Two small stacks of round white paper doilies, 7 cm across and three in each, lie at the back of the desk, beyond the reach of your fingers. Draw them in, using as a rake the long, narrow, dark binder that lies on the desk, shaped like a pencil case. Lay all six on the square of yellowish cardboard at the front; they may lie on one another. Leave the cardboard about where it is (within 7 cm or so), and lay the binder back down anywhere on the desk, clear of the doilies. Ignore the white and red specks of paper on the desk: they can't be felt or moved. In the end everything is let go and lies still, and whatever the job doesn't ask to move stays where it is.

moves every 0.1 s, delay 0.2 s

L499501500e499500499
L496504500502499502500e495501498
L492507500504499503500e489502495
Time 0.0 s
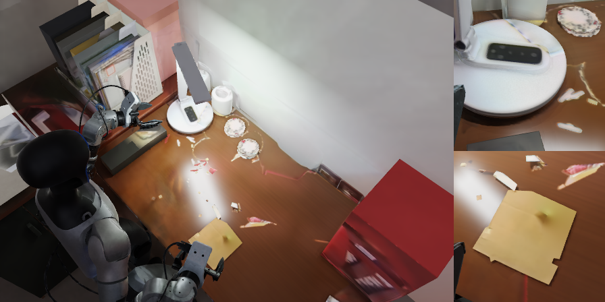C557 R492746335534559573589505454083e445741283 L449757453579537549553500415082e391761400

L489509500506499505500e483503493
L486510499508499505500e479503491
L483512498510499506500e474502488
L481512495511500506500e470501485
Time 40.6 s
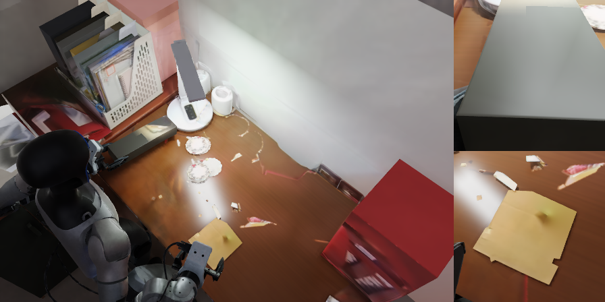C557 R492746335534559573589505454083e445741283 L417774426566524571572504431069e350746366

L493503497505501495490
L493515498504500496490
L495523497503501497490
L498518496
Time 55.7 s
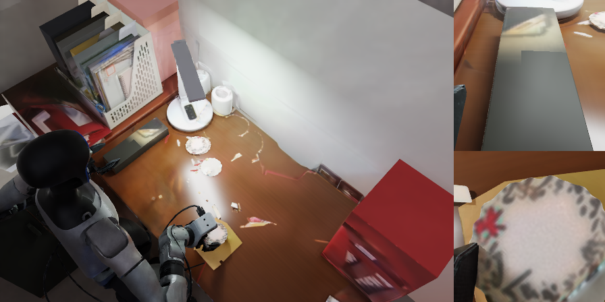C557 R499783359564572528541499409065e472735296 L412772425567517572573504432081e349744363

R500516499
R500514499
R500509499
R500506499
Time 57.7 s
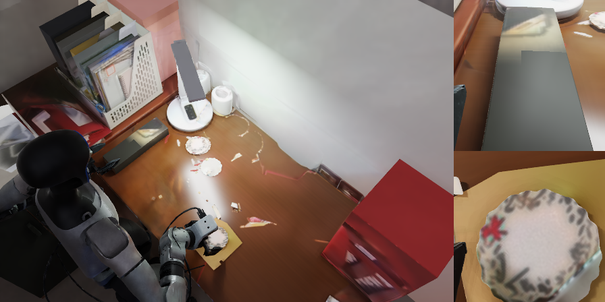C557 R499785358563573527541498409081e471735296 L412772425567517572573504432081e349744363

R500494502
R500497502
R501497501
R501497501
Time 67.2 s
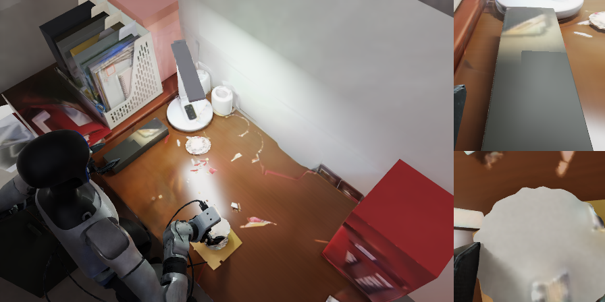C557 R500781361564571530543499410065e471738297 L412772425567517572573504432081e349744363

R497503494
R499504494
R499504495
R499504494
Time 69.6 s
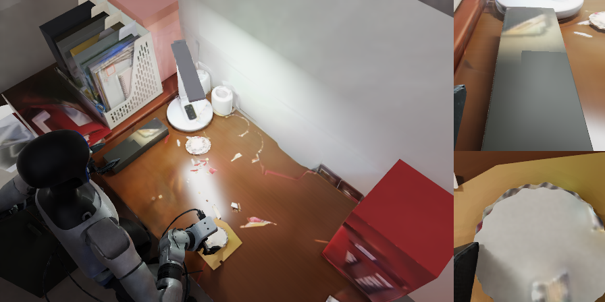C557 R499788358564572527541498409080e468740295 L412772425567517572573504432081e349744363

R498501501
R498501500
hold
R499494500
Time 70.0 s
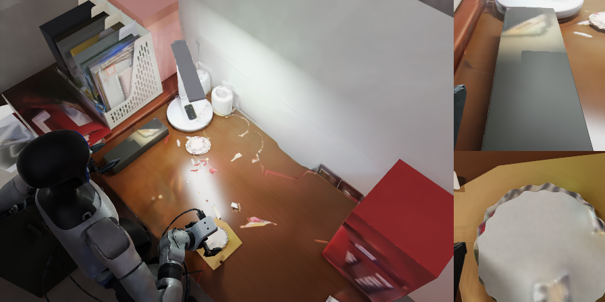C557 R499788358564572528541498409081e468740295 L412772425567517572573504432081e349744363

R500488500
R500483501
R501481502
R500481502
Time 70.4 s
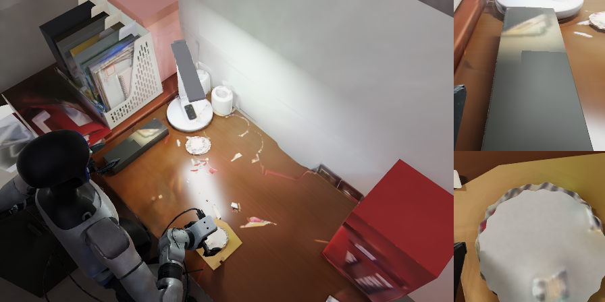C557 R499785358563573527541498409081e469738295 L412772425567517572573504432081e349744363

R500482502
R500488501
R501494501
R501497501
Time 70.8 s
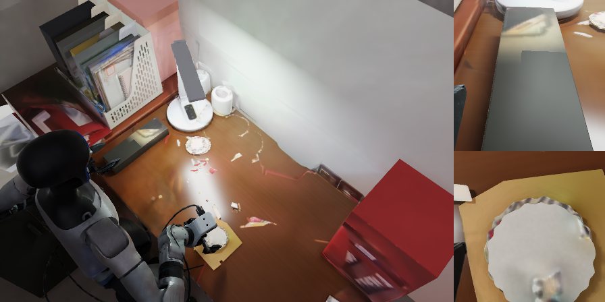C557 R498780358563573527542498409081e470735295 L412772425567517572573504432081e349744363

R501498500
R502498500
R501498501
R501498500
hold
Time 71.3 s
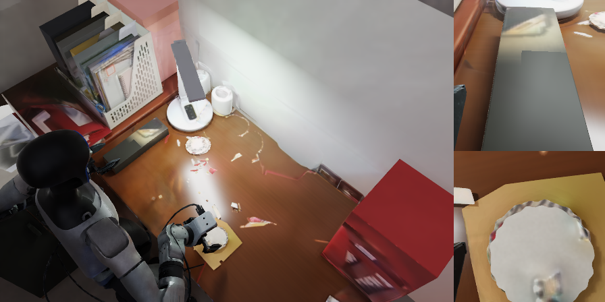C557 R499780358563572527541498409081e470735295 L412772425567517572573504432081e349744363

hold
hold
hold
R502499496500501499500 L506500501500501501500
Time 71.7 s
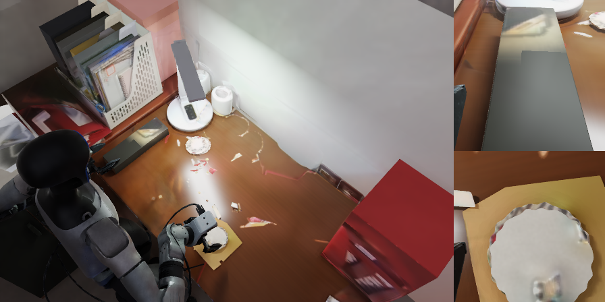C557 R499779359563572528541499409081e470735294 L412772425567517572573504432081e349744363

R504498492 L512500502499501502500
R506496489501502499500 L517500503498502502500
R507495490502503499500 L518500502498502502500
R506494491502503499500 L517500502498502503500
R506494491502503499500 L517500502498502503500
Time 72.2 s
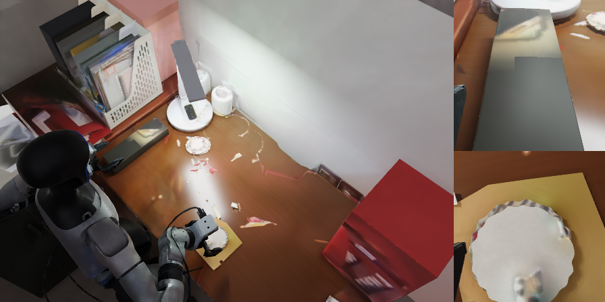C557 R500779355564572526540497408081e470732292 L416771427568519571572504431081e349745365

R507495491 L517500502498502503500
R506496493 L514500501498501502500
R506495493501502499500 L514500501498501502500
R507495491501503499500 L516500502498501502500
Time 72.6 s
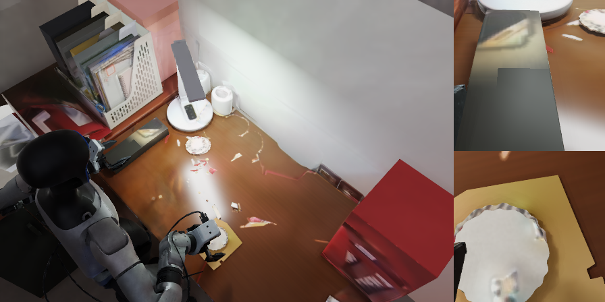C557 R502777351566571524537498407081e469728290 L422772428568523569570505429081e350748369

R507495490501503499500 L518500503497502502500
R507495490501503499500 L517500502497502502500
R507495490502503499500 L517500502497502502500
R507495490502502499500 L517500502498501502500
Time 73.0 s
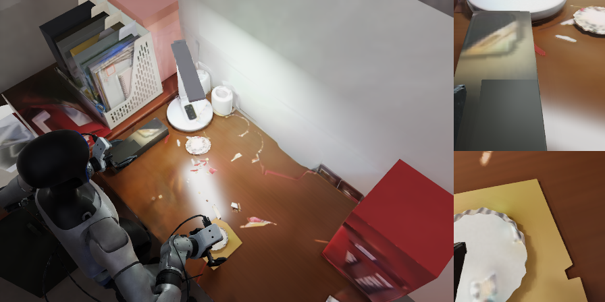C557 R504776346567571522533497406081e468724288 L427772429569527568569506428081e352750373

R508494490502502499500 L517500502498501502500
R508495492 L514500501498501502500
R508495492501503498500 L514500501498502502500
R509496490501503498500 L515500501498502502500
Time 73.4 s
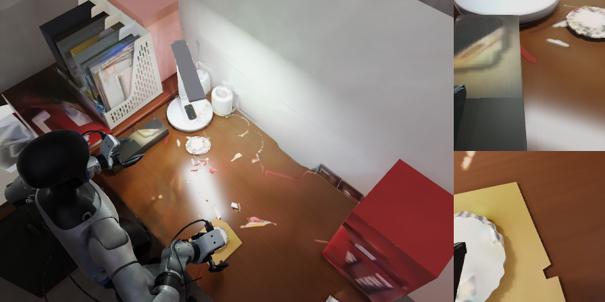C557 R506775343568571522532499405081e467719287 L433772430569530566568506427081e355753378

R509496488500503498500 L517500502498502503500
R509495487501503498500 L518500502497502503500
R510494488501504498500 L518500502497503503500
R510494489501504498500 L517500502497503503500
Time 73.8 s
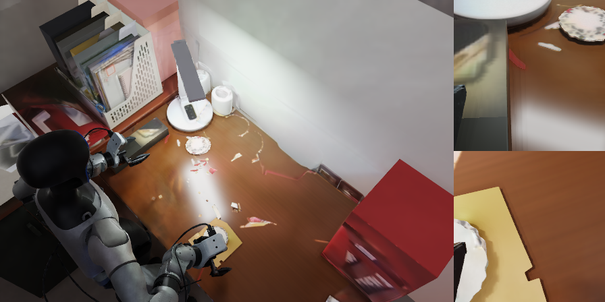C557 R507774339569570520529498404081e467716286 L437772431569533565567506426081e358755382

R511494489501503498500 L516500502498502503500
R509495490501503498500 L513501502498501502500
R510495490501503498500 L513502503498502503500
R510495490501503498500 L515502504498502503500e513501518
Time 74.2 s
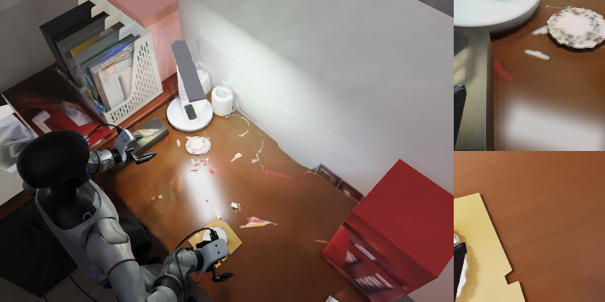C557 R510772334570569517526498403081e466712286 L444772431570537561564506424081e364758389

R510495487501503498500e493497495 L517502504498503504500
R511494488501503498500e491499493 L517503504497503504500
R511493487500503498500 L516503504497502504500
R511494487500503498500 L516503505497502504500
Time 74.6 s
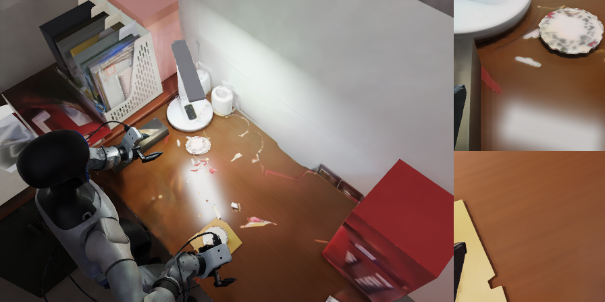C557 R512771331571568516523499403081e465710285 L449773432570541558562506421081e369758394

R510495486500503498500 L516503504497502504500
R509495489501503498500 L513501504498502504500
R509496487500503498500 L513502504498502504500
R509496486500504498500 L515502505498503504500
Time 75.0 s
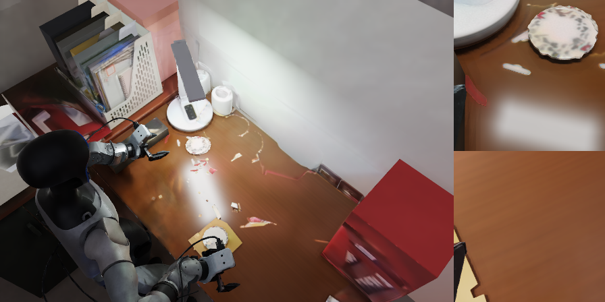C557 R514769327572567515521499402081e462709284 L454774434569547555559506420081e375759399

R510496483500504499500 L517502506498503504500
R510495483500504499500e488503493 L517502505497504505500
R510495483500504498500e488504492 L517502505497504505500
R510495482499504498500 L517502505497504505500
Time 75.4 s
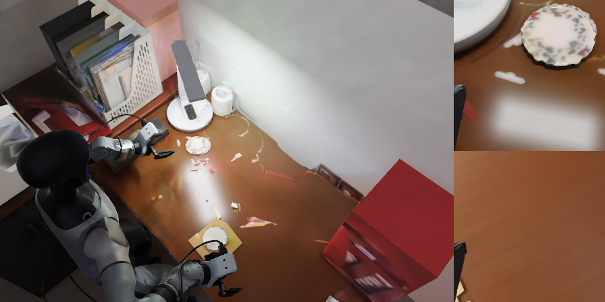C557 R516768324573567514519500402081e460708282 L459775435568551552557507418081e380758402

R509496484499503498500 L516502504497503504500
R507497488 L516501505497503504500
R505498492 L517501505497503504500
R503500493 L517501506498504504500
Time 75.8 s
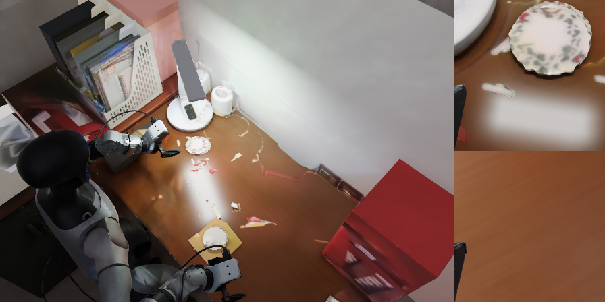C557 R518766320575565512516500401081e457709281 L464777436567557547553508415081e387756406

R502500493e494506496 L516501505498504504500
R502500493e494507496 L515499506498503504500
R502500493 L514498506498502504500
R502500496 L513498506499502503500
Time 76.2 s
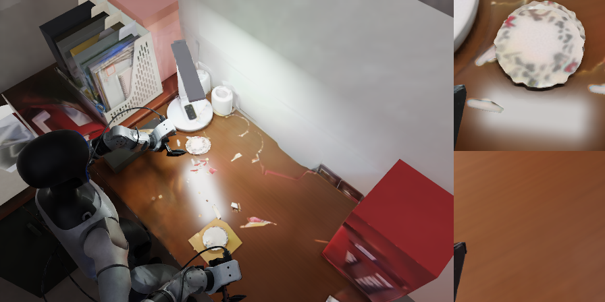C557 R519766319575566512515501401081e457710280 L469779437566563541548507413081e392754409

R502500498 L512497505499502502500
L511496505500502501500
L511495505500502501500
L511494505500502501500
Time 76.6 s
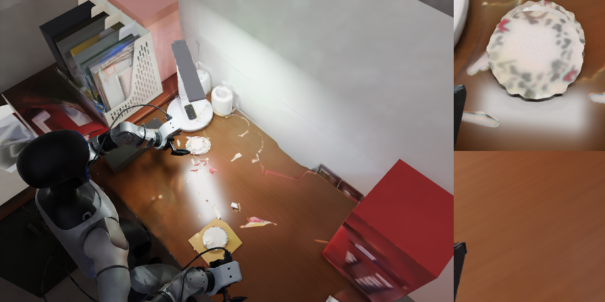C557 R519766318575565511514500401081e456711280 L472781438563568537545506411081e397751411

Re495507497 L511493505
Re495507497 L510493505501502500500
L510492505501502500500
L511491505
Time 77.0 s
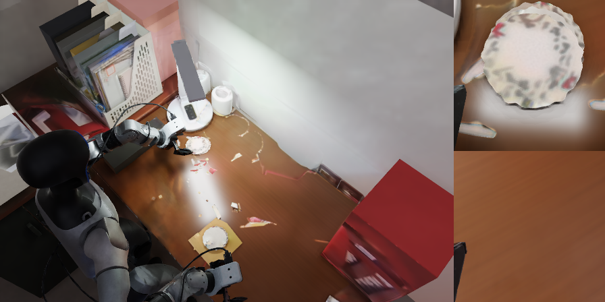C557 R519767318575565510514500401081e455712279 L474782438562571535543506410081e400750412

R501498501 L511491505501501500500
R501498501 L511491505
L511491505500501500500
L510492505
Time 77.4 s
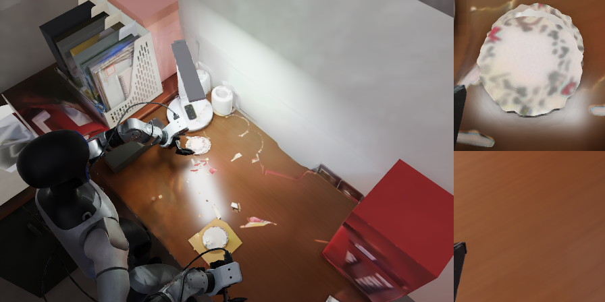C557 R519766318575565510514499401081e455712279 L475783439561572533542507409081e402748413

Re496506498 L511491505501501500500
Re496507498 L510491505501502500500
L511490505
L509490505
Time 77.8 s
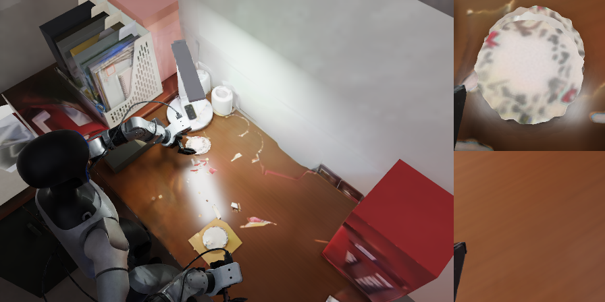C557 R519766318575565510514500401081e454713279 L477783439559574531541506409081e405747413

L508489505
L508489503
L508488503
L508487503
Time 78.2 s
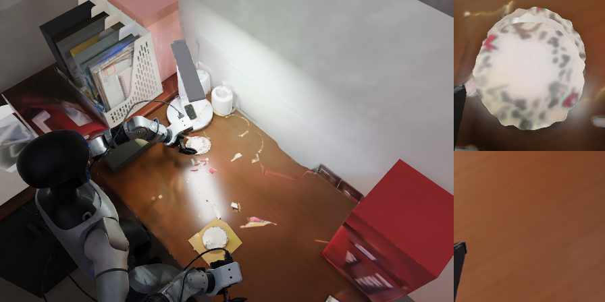C557 R519766318575565510514499401081e454714279 L477784439559575531540506409081e406746413

L507487504
L505491503
L503495502
L501497501
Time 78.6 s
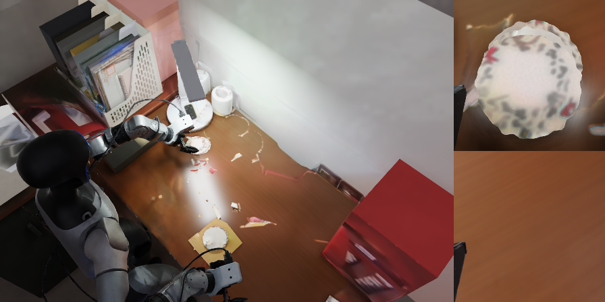C557 R519766318575565510514499401081e454714279 L479782440560574531540507408081e407745414

L501498500
L501498500
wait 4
L504512504
L507524509
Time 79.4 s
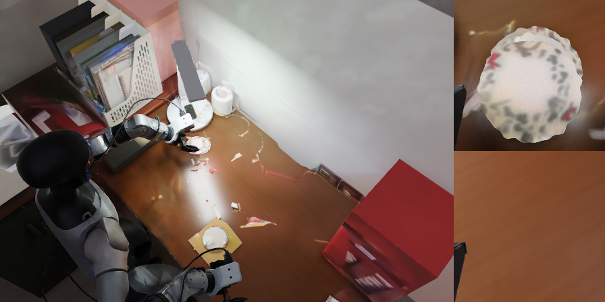C557 R519766318575565510514499401081e454714279 L479781440560573532540507409081e407745414

L505532510
L500533508
L499525504
L498520502
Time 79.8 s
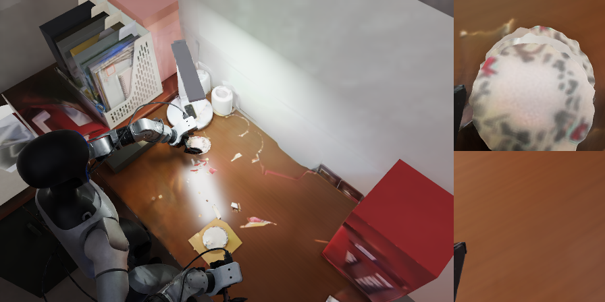C557 R519766318575565510514499401081e454714279 L482788442561573531540506408081e410745412

L497517501
L496516501
L496513500500500502460
L494512498499500504460
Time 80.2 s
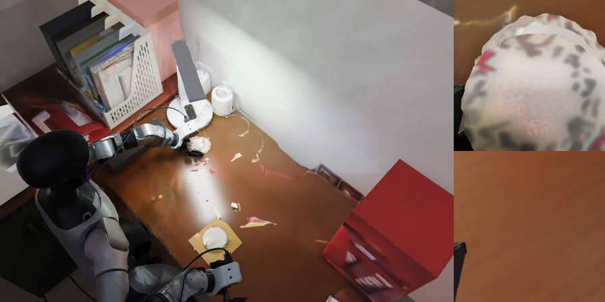C557 R519766318575565510514499401081e454714279 L483793443563571532540506409081e411746411

L494512495498501504460
L494512495498501504460
L494512495498501504460
L494512495498501504460
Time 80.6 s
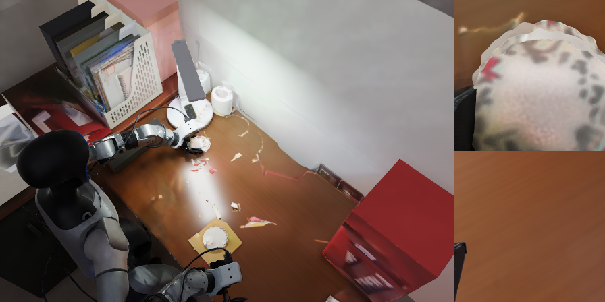C557 R519766318575565510514499401081e454714279 L483793444563570533541507409066e412746410

L494496495498500504490
L494481494498500504490
L496471492
L502463493
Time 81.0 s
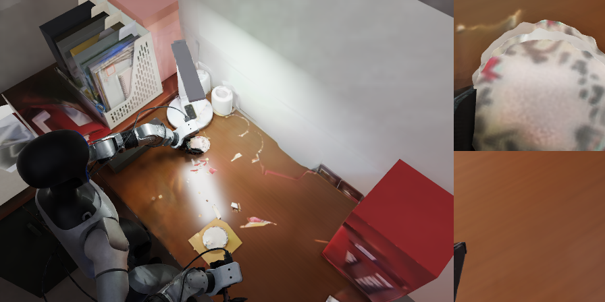C557 R519766318575565510514499401081e454714279 L481793443559574531539507408066e411745411

L505472495
L505482499501500497490
L504489503501499497490
L504491504501499497490
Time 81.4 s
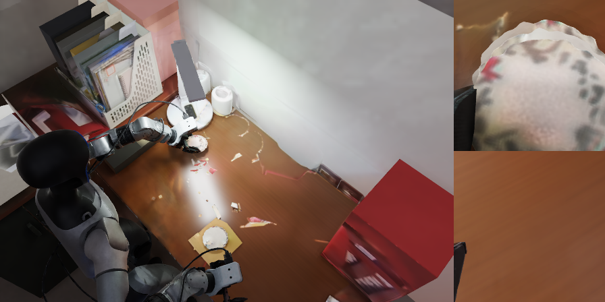C557 R519766318575565510514499401081e454714279 L481786440558575530539507408066e410744413

L503491504501499497490
L503491504502500497490
L503493503
L502496502
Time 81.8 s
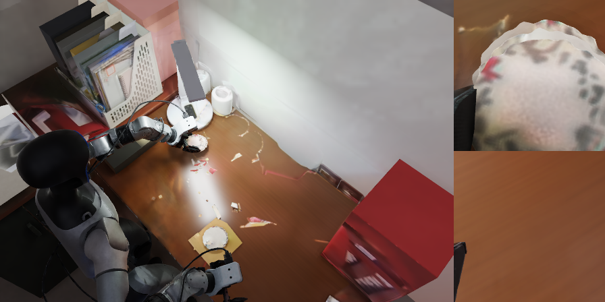C557 R519766318575565510514499401081e454714279 L481784440559575531539507408066e409744413

L501498501
hold
hold
L507500491499503500490e504500498
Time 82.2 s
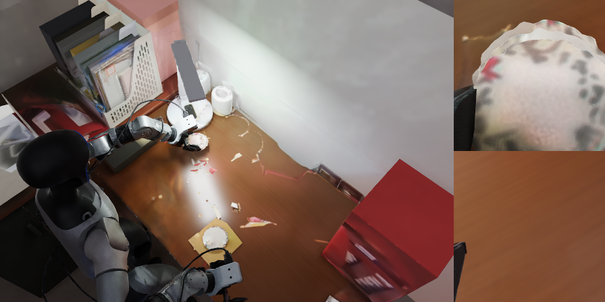C557 R519766318575565510514499401081e454714279 L482783441560573531539507408066e410744413

L523500465498511499490e512500494
L540502429497522499490e522500487
L547504393497533500490e530499480
L544502368498540500490e535497474
L530501355500544500490e535494470
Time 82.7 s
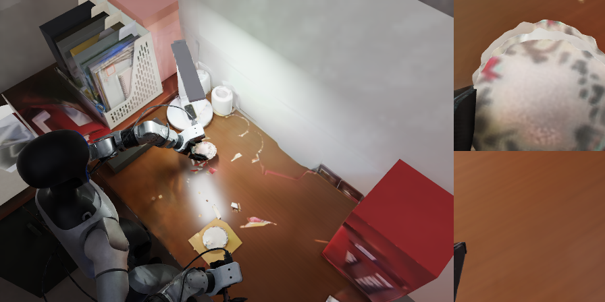C557 R519766318575565510514499401081e454714279 L494782419568572515517504402066e417743408

L512501359502544501490e531493468
L495504374503540502490e526493468
L485506401504532502490e519494473
L485507437503521502490e511496482
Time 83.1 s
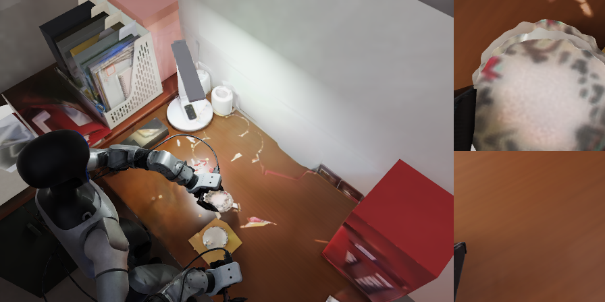C557 R519766318575565510514499401081e454714279 L502780374568571483470505405066e427741400

L490506470501510502490e504499491
L495504490500503502490
L498503497
L498503497
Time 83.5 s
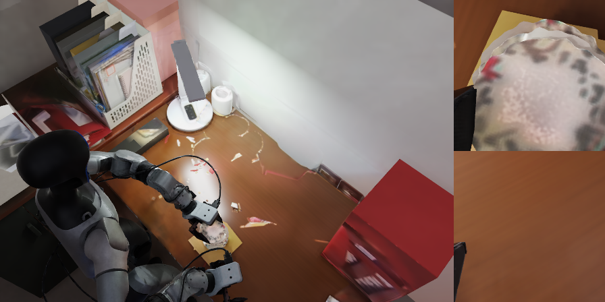C557 R519766318575565510514499401081e454714279 L498781353562573470448508415066e431740393

L498503497
L498503498
L498503499
L499502499
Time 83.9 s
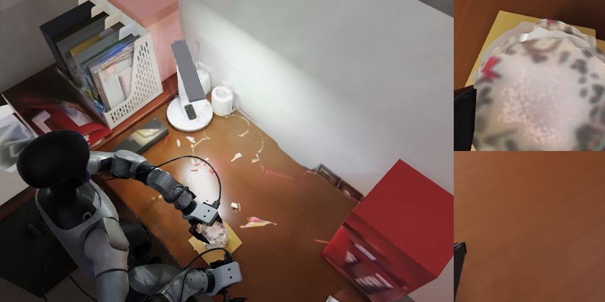C557 R519766318575565510514499401081e454714279 L498781352561573470448508415066e432740393

hold
hold
hold
hold
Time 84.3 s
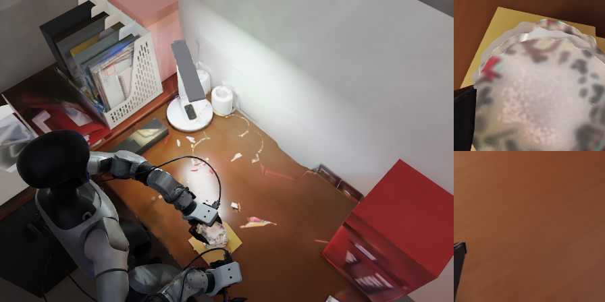C557 R519766318575565510514499401081e454714279 L498782352561573470448508415066e431740393

L500514499
L500529499
L501524500
L502511502
L502503501
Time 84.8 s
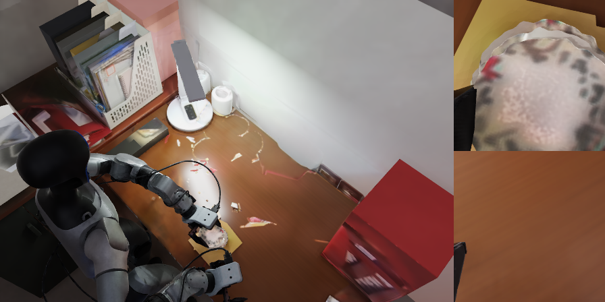C557 R519766318575565510514499401081e454714279 L497789352560574469449506414066e431742391

L501502500
L500502500500500499516
L500501500500500499516
L500500500500501499513
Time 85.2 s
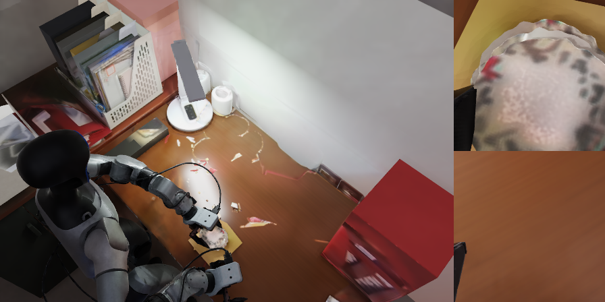C557 R519766318575565510514499401081e454714279 L497789352560573469449506414068e430743391

hold
hold
hold
hold
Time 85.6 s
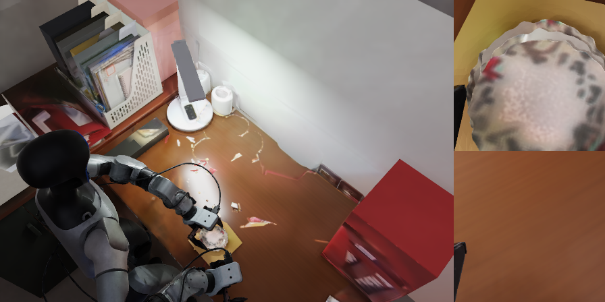C557 R519766318575565510514499401081e454714279 L497790352561573469449506414081e430743391

L500481501
L500462501
L494452503
L488453503
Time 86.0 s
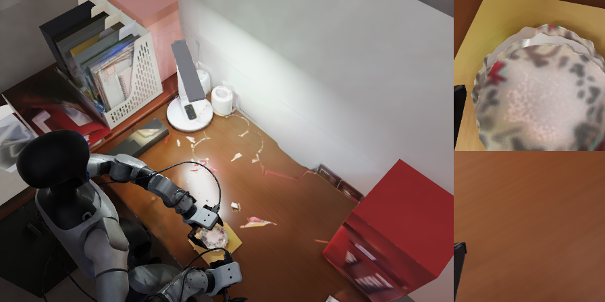C557 R519766318575565510514499401081e454714279 L498784353561573470448508415081e431741393

L490470501
L495486499
L499496498
L500497500
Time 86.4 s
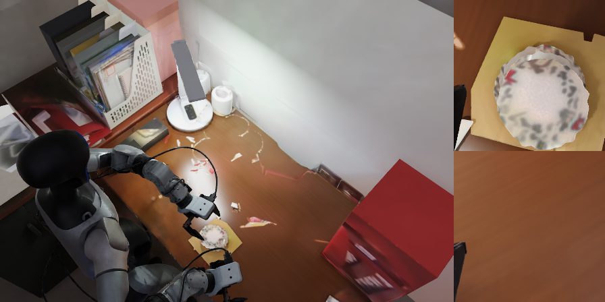C557 R519766318575565510514499401081e454714279 L495773354561573469448507415081e431737397

L500498500
L501498500
hold
hold
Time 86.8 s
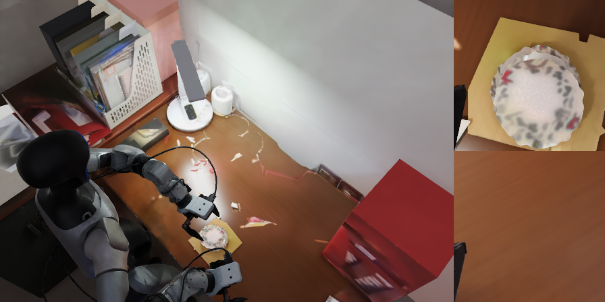C557 R519766318575565510514499401081e454714279 L495772353561573468448507415081e431737397

hold
hold
hold
hold
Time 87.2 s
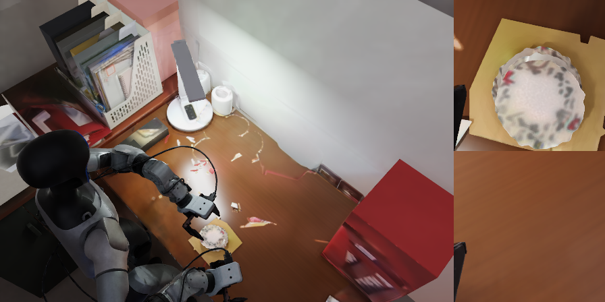C557 R519766318575565510514499401081e454714279 L495772354561573469448507415081e431737397

hold
hold
hold
hold
